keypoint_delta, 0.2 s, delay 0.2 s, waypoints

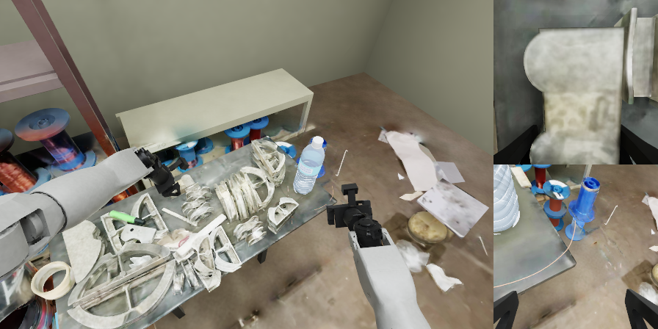R 346 726 442, 8 60 79, 98 -19 4, 89. L -266 775 544, 27 95 17, 55 0 -84, 60. Base. Camera 794, 1 76 65, 100 -2 0

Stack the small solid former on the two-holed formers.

R501499500504501500495503500 L505495490478500535522500465 B500500499
